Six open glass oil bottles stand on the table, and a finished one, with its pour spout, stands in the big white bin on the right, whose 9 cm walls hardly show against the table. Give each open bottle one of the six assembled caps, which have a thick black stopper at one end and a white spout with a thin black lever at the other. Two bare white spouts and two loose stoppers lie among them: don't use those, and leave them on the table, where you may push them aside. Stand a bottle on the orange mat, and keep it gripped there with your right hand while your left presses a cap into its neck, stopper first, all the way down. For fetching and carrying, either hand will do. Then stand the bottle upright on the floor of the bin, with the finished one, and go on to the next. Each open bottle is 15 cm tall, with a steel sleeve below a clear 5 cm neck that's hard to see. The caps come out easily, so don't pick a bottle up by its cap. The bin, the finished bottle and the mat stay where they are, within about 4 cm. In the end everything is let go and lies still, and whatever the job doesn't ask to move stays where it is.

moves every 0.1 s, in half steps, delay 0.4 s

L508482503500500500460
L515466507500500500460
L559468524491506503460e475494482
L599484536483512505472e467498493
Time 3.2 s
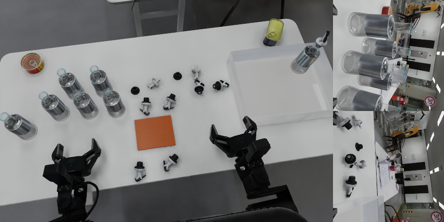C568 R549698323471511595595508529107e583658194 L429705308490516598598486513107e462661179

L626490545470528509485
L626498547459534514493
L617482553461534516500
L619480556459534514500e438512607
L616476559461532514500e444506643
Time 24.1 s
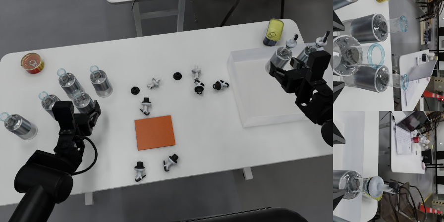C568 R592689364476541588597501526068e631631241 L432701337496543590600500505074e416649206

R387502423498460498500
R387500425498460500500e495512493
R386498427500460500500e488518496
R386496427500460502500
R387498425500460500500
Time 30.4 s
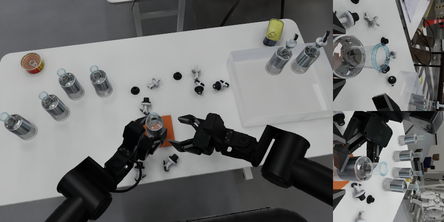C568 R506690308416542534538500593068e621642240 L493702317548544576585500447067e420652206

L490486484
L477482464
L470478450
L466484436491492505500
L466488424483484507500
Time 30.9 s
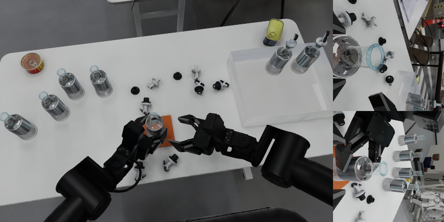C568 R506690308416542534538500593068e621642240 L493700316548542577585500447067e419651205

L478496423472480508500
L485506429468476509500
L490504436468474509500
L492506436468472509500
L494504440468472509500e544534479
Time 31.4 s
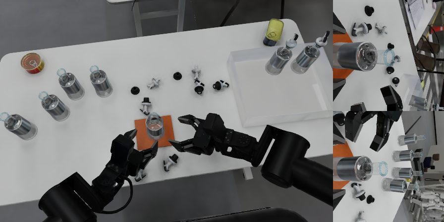C568 R506690308416542534538500593068e621642240 L484696300538554575590497457067e412645195

L494506438466474509500e554540480
L493506442470474507500
L491510446472474508500
L496524465481484505500
L498534489489490502500
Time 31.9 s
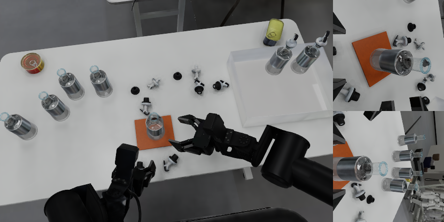C568 R506690308416542534538500593068e621642240 L481698285516576563598497479067e415648191

L498534502493496503500
L503530509
L503516509
L502506502
hold
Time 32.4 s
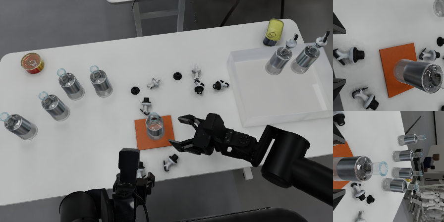C568 R506690308416542534538500593068e621642240 L479704276502587550600500495067e425654188

hold
hold
R493504503500500500508 L499506506500498500484
R487508508500500500508 L500512510500500500484
R471516516500500500506 L501522516500500500489
R462522520 L498532522
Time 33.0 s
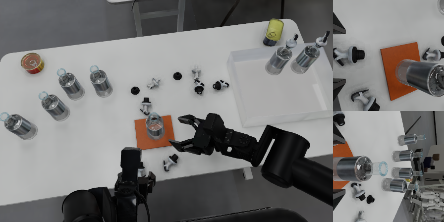C568 R506690308416542534538500593068e620643241 L479706277502587550600500495067e426654190

R452526523 L500536524
R447530526 L500536522
R448526522 L501528516
R454522519 L502520512
R467516515 L503508507
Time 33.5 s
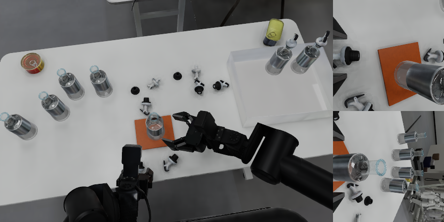C568 R499695312416542534538500592076e613646243 L479712281502587550600500495052e427655192

R476512510
R489506504
R496502501
R500500500
hold
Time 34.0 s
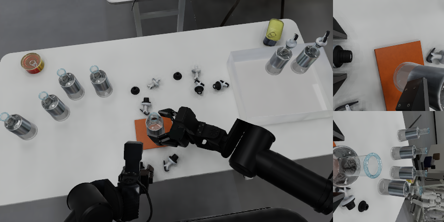C568 R489700316416542534538500592076e603651247 L479716284502587550600500495052e428656194

hold
R500500500500498500460 L500500500500500500460
R500500500500498500460 L500500500500500498460
R500500502500500498460 L500500500500500498460
R500502500500500498460 L498502500500500500467
R502502500500500500460 L496502499500500500467
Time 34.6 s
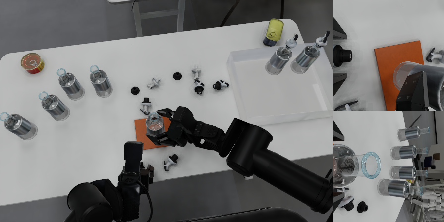C568 R489700316416542534537500593065e602651247 L479716284502587550600500495041e428656194

R502502500500500500460 L498502500500500500467
hold
hold
L500480500
L500458500
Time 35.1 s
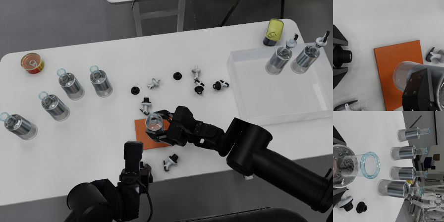C568 R489700316416542534537500593058e602651247 L479716284503587550600500495034e428656194

L502436511494488485490
L507428519487476467490
L501440529485468457490
L499458528483464453490
L498470524479462452490
L501474520477464452490
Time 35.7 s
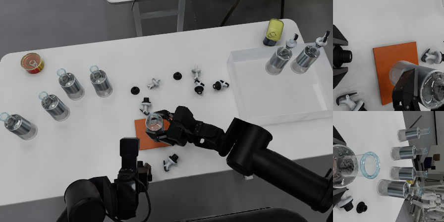C568 R489700316416542534537500593058e602651247 L480706284509589545599488504034e429657194

L502476523477462452490
L502476523479462454490
L505476521479464452490e503500496
L505474521478464450490e495498495
L501478518477466454490
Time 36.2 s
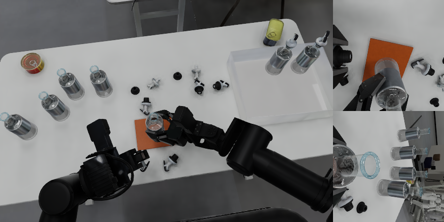C568 R489700316416542534537500593058e602651247 L482697290536586535578451539034e435659195

L505478519479464454490
L507476521479464452490e508502487
L507474521478464450490e498498486
L503478519477466452490
L509476518479466452490
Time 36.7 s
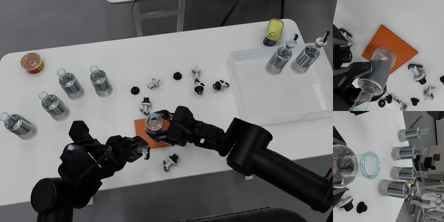C568 R489700316416542534537500593058e602651247 L483690296560571536534437569034e439660194

L509474520480464450490e525504482
L511470520480464450490e517500481
L512476516477468454490
L515472519480466450490
L513468522480464448490e543504483
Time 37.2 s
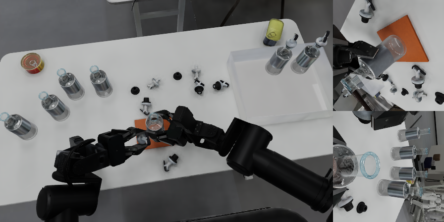C568 R489700316416542534537500593058e602651247 L485683301574550545486446583034e445662190

L512468524480464450490e535500485
L520464530482470459490
L526456539484474461490
L526474539494486477490e520504524
L525496534501498494490e490504527
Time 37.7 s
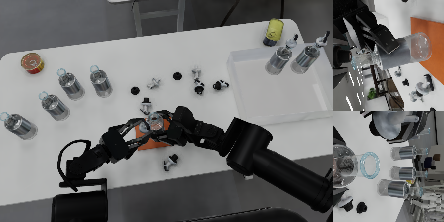C568 R489700316416542534537500593058e602651247 L487676307573527562441480578034e454662186

L514510516
L507498507
L502496502
L502496502
L502496502
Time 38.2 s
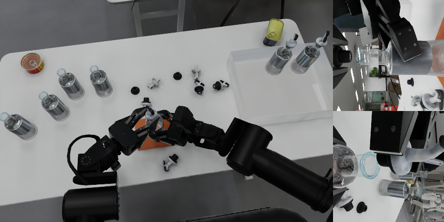C568 R489700316416542534537500593058e602651247 L492673315569518570428500570034e460663189

L502496502
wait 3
L500506500
L500512502
L500514500
L500512500
L500514500e486500498
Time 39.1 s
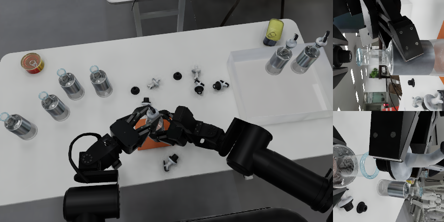C568 R489700316416542534537500593058e602651247 L492672315569518570428500570034e460663190

L500514500e484500497
L500516498
L500516498
L500516498
L500518498
